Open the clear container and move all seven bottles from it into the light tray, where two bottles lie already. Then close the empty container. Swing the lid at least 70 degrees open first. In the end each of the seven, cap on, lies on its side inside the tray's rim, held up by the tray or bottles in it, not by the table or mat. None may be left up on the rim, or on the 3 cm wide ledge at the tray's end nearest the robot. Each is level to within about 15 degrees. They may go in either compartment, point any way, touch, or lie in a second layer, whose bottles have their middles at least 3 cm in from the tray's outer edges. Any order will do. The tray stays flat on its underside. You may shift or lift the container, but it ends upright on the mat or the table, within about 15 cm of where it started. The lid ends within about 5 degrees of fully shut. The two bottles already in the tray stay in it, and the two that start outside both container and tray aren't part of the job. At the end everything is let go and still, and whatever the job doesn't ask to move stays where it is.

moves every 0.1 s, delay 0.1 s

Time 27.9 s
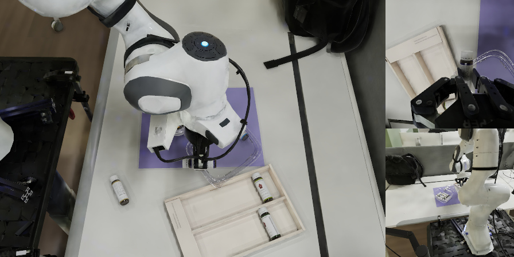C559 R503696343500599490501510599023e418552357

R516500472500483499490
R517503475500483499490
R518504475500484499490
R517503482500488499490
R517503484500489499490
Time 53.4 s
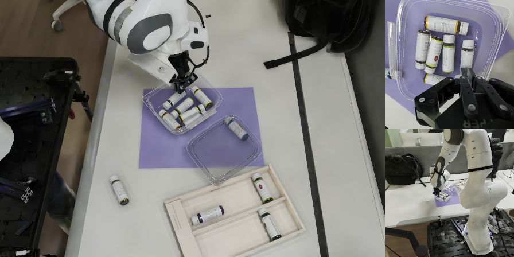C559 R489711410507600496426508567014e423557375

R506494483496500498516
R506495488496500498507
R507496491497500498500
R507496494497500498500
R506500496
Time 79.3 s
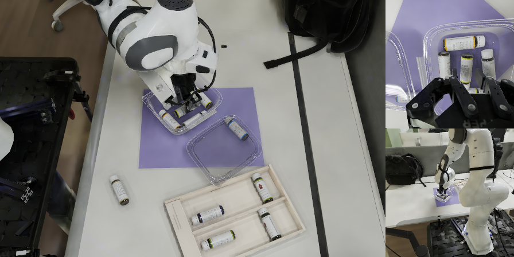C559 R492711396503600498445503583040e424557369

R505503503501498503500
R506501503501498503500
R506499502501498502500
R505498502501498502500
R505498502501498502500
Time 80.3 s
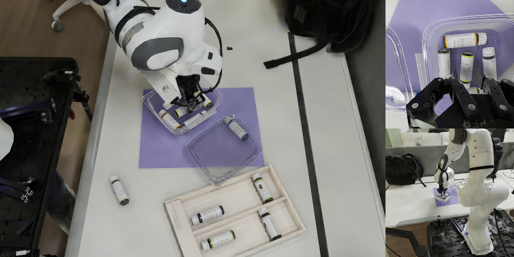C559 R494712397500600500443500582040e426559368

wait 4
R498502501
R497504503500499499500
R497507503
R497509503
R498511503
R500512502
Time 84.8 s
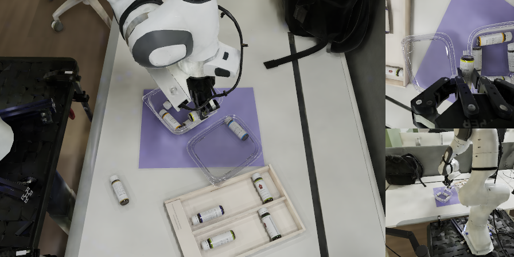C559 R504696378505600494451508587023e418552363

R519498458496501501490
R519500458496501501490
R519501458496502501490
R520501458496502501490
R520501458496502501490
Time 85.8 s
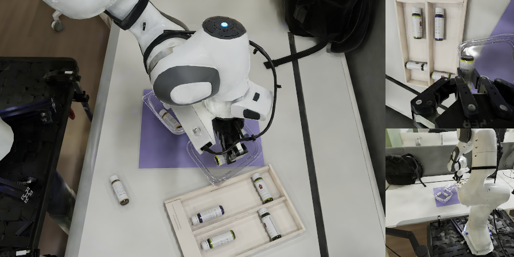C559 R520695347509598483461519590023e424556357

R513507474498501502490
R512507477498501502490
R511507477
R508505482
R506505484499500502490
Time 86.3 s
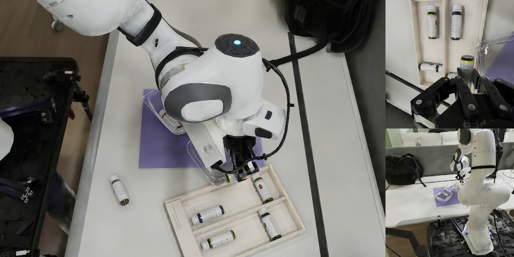C559 R525697337510597480464522591023e428560355

R505505486
R505504486499500502490
R504504487
R503503490
R503503490499499502490
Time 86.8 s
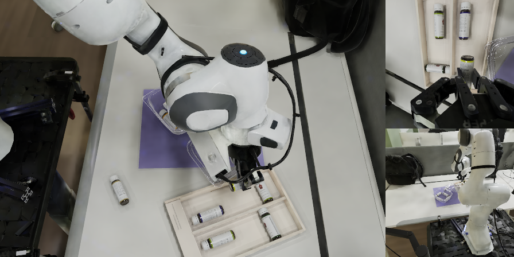C559 R527698333510597479466524591023e430563354

R503503490
R503504489499500502490
R502504490
R501503493
R500502495
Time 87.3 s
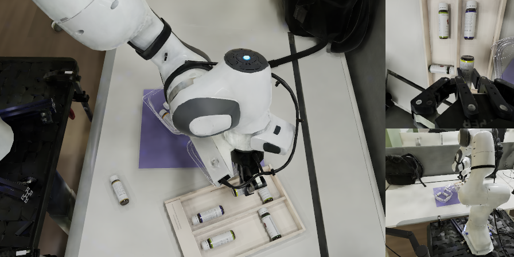C559 R529699330510597477467525591023e431564353

R499501497
R499500497
R499500497
R499500498
hold
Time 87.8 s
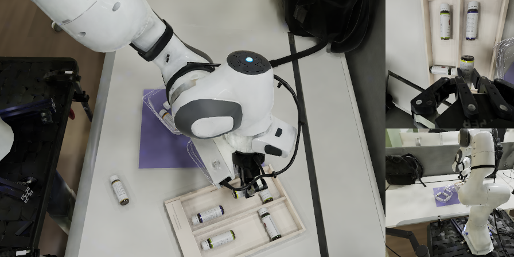C559 R529699329509597477467525591023e431564353

hold
R499500503
R500500503
R500500502
hold
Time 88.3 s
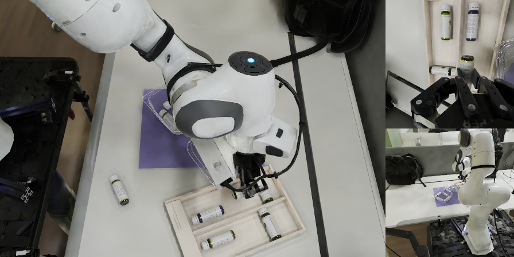C559 R529699329508597477466524591023e431565353

hold
hold
R499506501502500501490
R498513501505500502490
R497521501508499503490
R497527501510500503490
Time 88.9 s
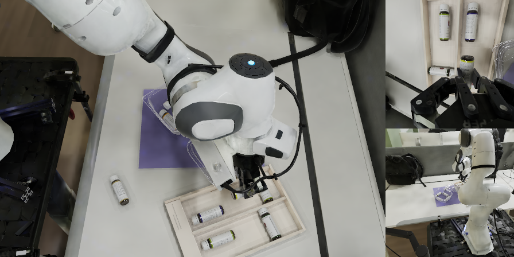C559 R528701330507598479465522591023e432565351

R499528500508500503490
R500527501507500502490
R501523502504500501490
R502520503
R503516503
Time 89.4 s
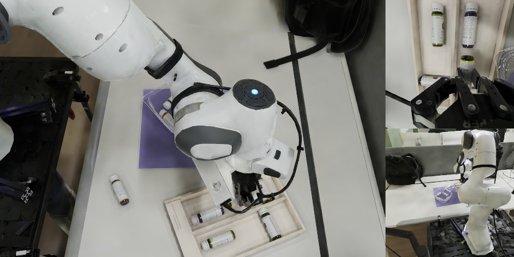C559 R526710329503599487463513592023e435571346

R503514503
R503512502
R504512502
R504509502
R504510501501501497490
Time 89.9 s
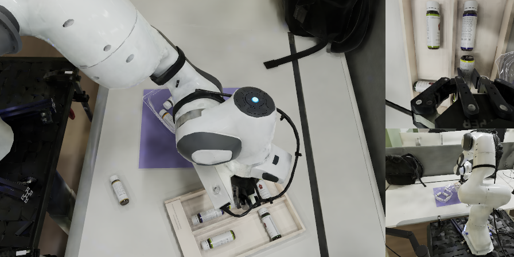C559 R526715329502599488463512592023e436573346

R504510501501501497490
R504509500501501497490
R504507500500501497490
R504504500500501497490
R505502500
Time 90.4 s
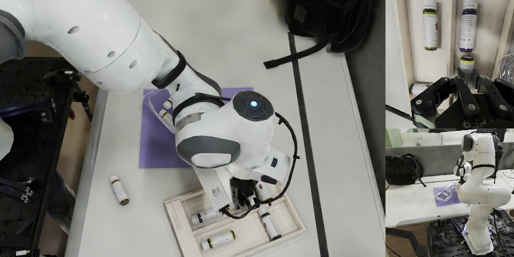C559 R525717330502599488463511592023e437575345

R505501499
R504501499
R503502499
R501502499500501499514
R500502500500501499505
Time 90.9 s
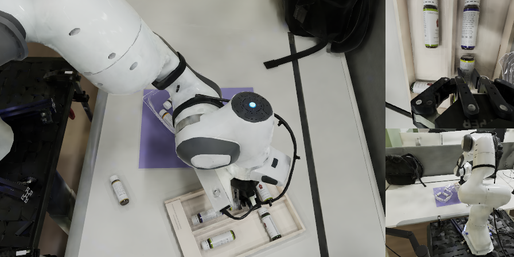C559 R527718329504599489464512592023e438575345

R499501501500500500505
hold
hold
hold
hold
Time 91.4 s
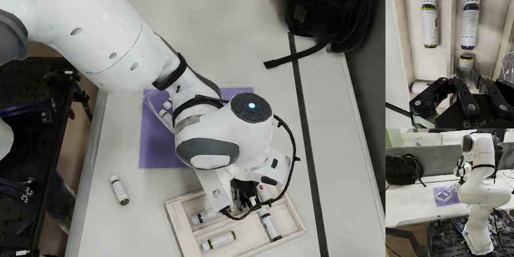C559 R527718329504599489464512592028e438575346

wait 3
R498491501
R498482502
R498465503
R496449504
R491437507
R486431510
R478441521501497503500
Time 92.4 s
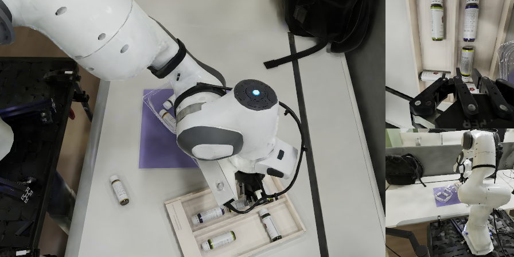C559 R529707330506599488465513593028e434570347

R472455530502494504500
R466473538503493505500
R463485542504492505500
R463491542504492505494
R464492542503492505494
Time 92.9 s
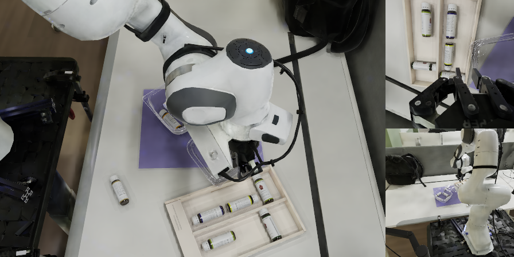C559 R523695341505599491458510590027e426559351

R465491542503491504492
R467490542503491503500
R467490542503491503500
R468489541502492502500
R469490541502492502500
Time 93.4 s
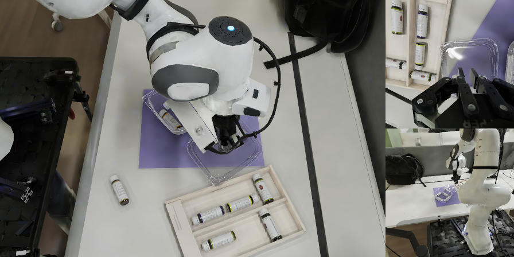C559 R513695358501600496449504586018e422555354

R470490541502491502500
R471490541503491501493
R471490541503491501493
R472490540503491501493
R472491540502492501500
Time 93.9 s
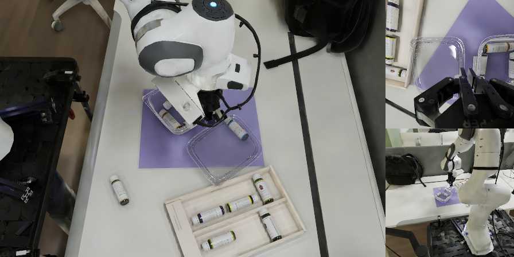C559 R504694374498600500441499581011e418552358

R473491540502492501500
R473491540503491501500
R473492540503491501495
R474493539503491500495
R481493526501494500500
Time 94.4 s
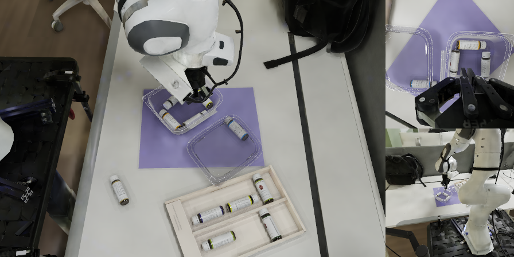C559 R495694390494600504434494574006e415550362

R482495524501494500500
R484497521501495500500
R485498521502495500500
R489497515501496499490
R491498514501496499496
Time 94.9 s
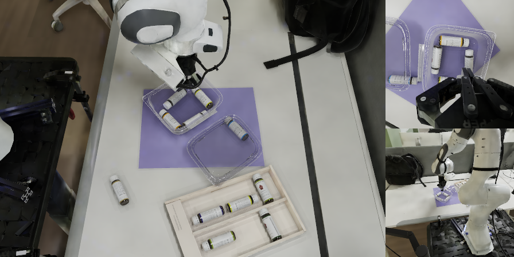C559 R489695400492600505429491570004e414549364

R492498512501496499496
R492499512501496499500
R493499512501497499500
R495499510
R495499509501498500500
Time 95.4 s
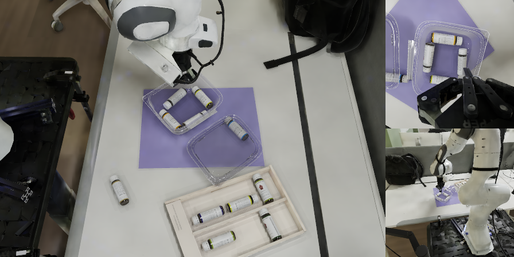C559 R486696404492600506427490568000e414549365

R495499509
R495500510501498500500
R496501510
R497500509
R498500507
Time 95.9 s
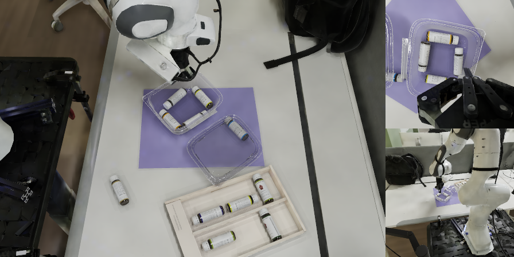C559 R484696406492599506426490566000e414549366

R499499505
R500498504
R500498504
R500498504
R500498503
hold
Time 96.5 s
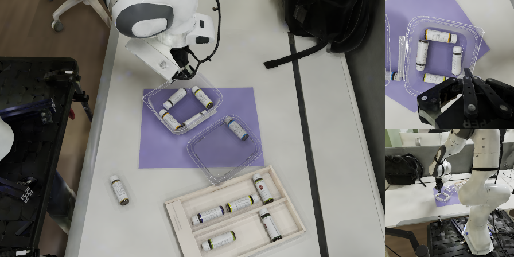C559 R484696407492599506425490566000e415549366

hold
R500499498
R500500498
hold
hold
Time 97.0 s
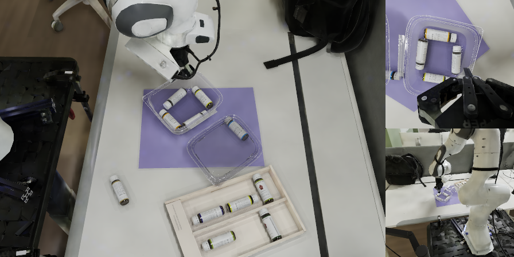C559 R484696408492599507425489566000e415549366

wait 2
R500508500
R501516500
R501527500
R502534500
R503532499
R503530500
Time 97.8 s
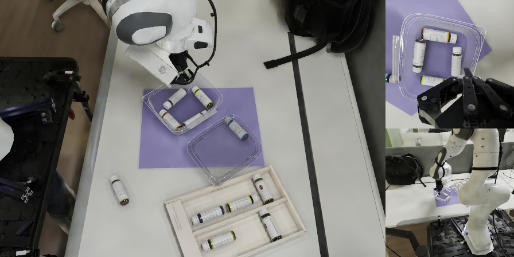C559 R483702408492599508425489566000e418552365

R504525500
R506521501
R507516501
R508514501
R508514500
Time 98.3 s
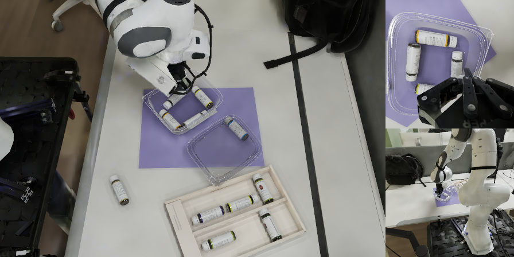C559 R482709408492599508425488566000e423556365

R507513499
R507514499
R506514499
R507513499
R507511499
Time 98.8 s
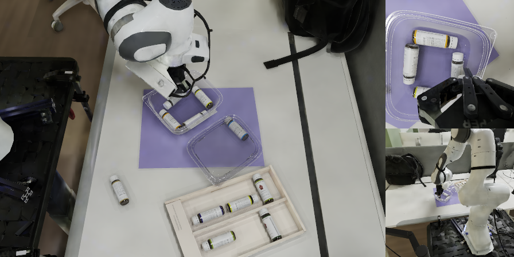C559 R482712408492599508425488566000e425557366

R508509499
R508507499
R508506499
R507505499
R507505499
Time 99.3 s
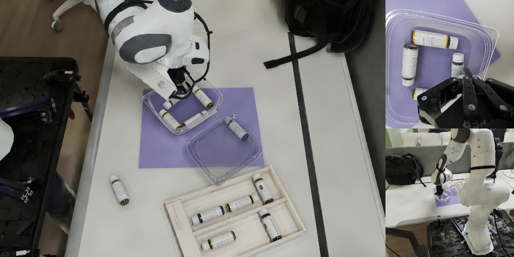C559 R482713408492599508425488566000e426558366

R506505499
R504504500
R502502499
R500502499
R500502499
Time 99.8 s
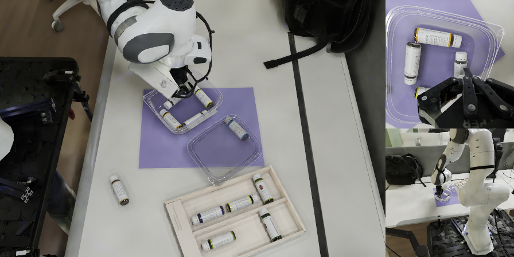C559 R484714408493600507425490566000e426559367

R499502500
R499502500
R498502500
R498502500
R498502500
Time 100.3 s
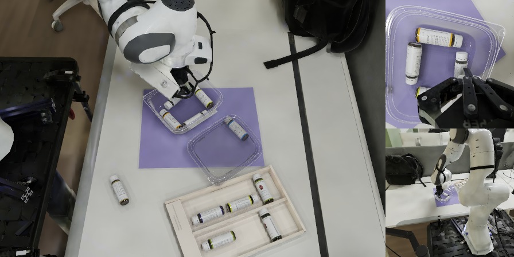C559 R484714408493600506425490566000e427559367

R498502500
R498502500
R500502497
R501503494
R503503491
R503503490
R502503489
R501503488
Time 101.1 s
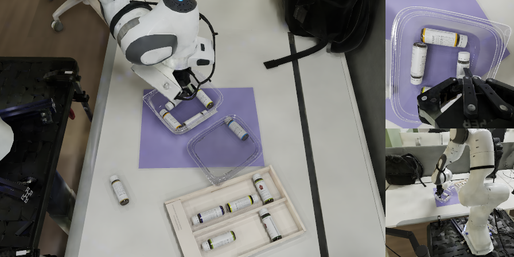C559 R486714406493600506426491567000e427559367

R501503487
R500503486
R500503485
R499503484
R497494487501498502500
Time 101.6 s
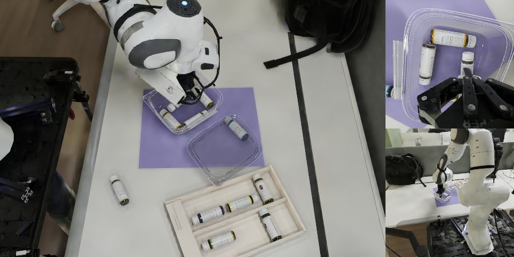C559 R489714403494600506427491568000e428560365

R494485489501498502500
R493480494502498503514
R494476499503498504511
R494479503506498507539
R494484505508498509530
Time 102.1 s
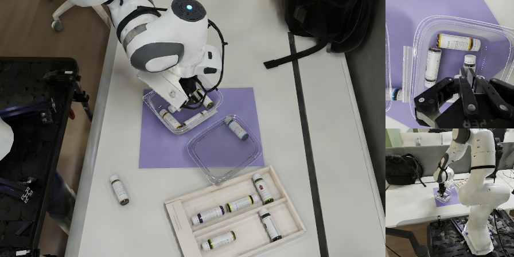C559 R489713401491599507427489568012e428560363

R494490504507498507529
R495496504506498504520
R494501506505498502512
R494501507504498502500
R496497507504498501500
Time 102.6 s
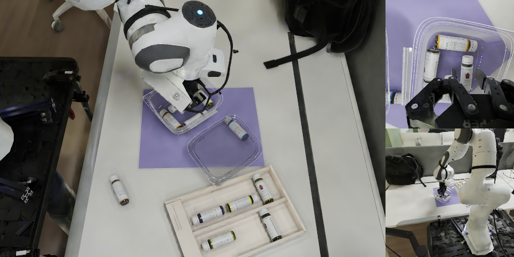C559 R488713401485598511428482567042e428561360

R498494506503498500500
R499492505503498500500
R498491504503498500500
R498491504503498500500
R497492503
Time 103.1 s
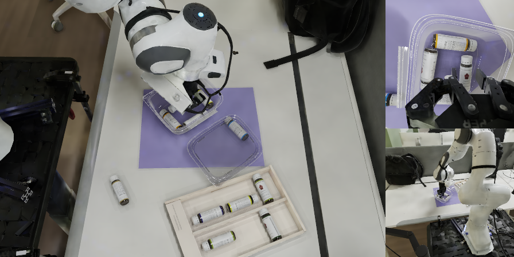C559 R488714402485598512428480566042e429562360

R497493500
R497494498
R497495497
R496496497
R495498498
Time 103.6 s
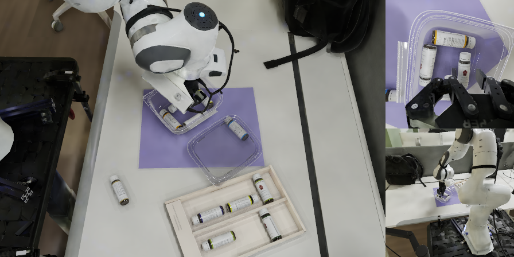C559 R489712403485598514427479565042e429561359

R496499499
R497500499
hold
hold
hold
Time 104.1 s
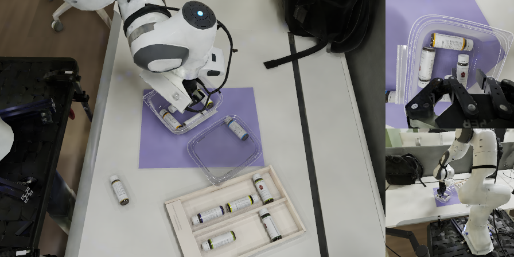C559 R487712402484598514427479565042e428560359

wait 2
R501504500500501500492
R502507501500501500492
R502510501500501500494
R501514501
R501517502
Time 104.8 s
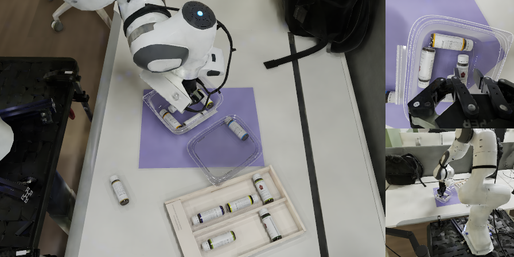C559 R487712402484598514427479565033e428560359

R501519502
R503518502
R505518503
R506518503
R507517503
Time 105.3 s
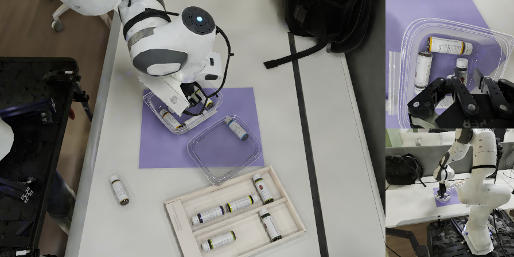C559 R485715402482597514428477565034e429562359

R507515503
R508513503
R508512503
R508511502
R508511502
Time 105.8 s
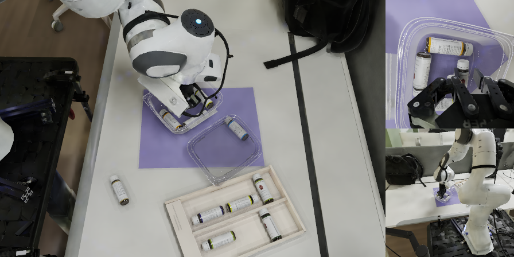C559 R485716403482597514428477565034e430563359

R508510502
R507509502
R506507502
R505504501
R504501500
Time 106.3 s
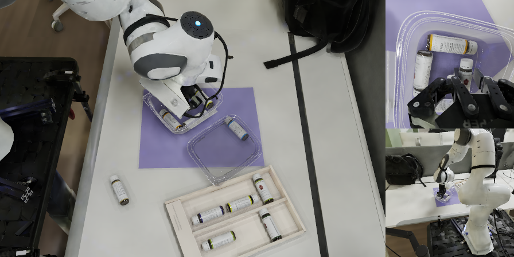C559 R486718403484598514427479565034e432564360

R502500499
hold
hold
hold
hold
R499500499500500500466
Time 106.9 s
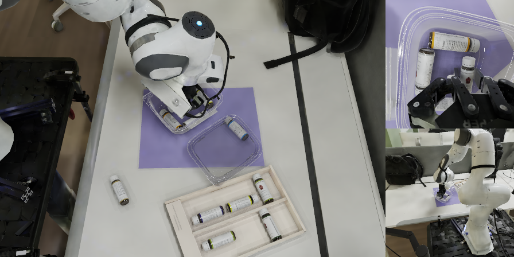C559 R487719403484598514427479565034e432565360

R499500499500500500466
R499499500500500500469
R498499500500500500477
R500491499500500500477
R501483498500500500477
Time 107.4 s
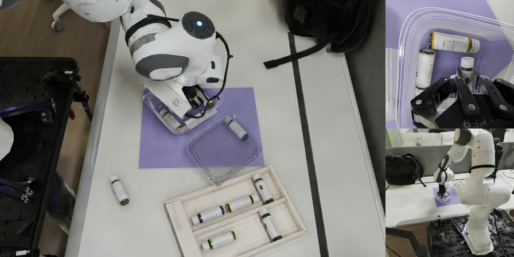C559 R487719403485598514427479566023e432564359

R502468497
R503453496
R501440494
R498432491
R496440481498501500490
R495452470496503499490
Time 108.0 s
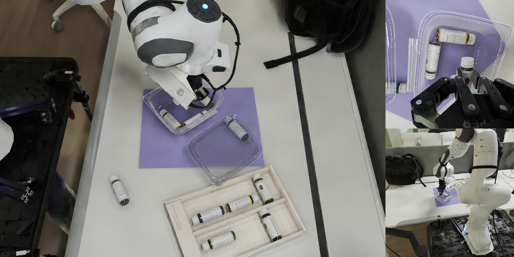C559 R492705401486598513428481567023e426558359

R493469461495504498490
R493481457495506498490
R494489453494507497490
R497491453493508496490
R500492453493508495490
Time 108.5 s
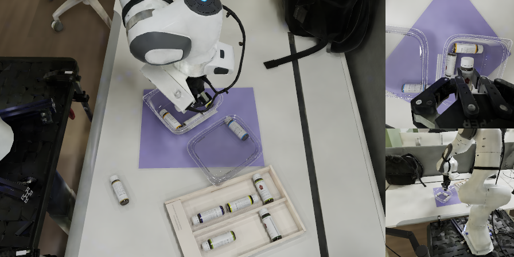C559 R494697387490599508433487573023e418552358

R502491454493508495490
R503491454493508495490
R503491455493508494490
R504491455493508494490
R503491456493508494490
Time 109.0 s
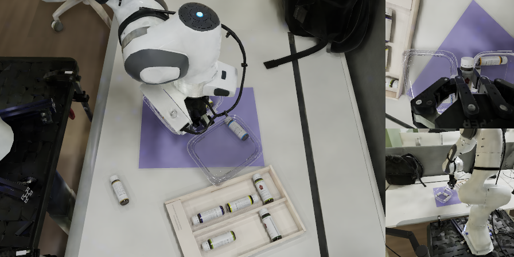C559 R497697369496600500440497580023e416551356

R503491456493508494490
R503491457493508494490
R503492457493508494490
R504493458493508495490
R504495459494508495490
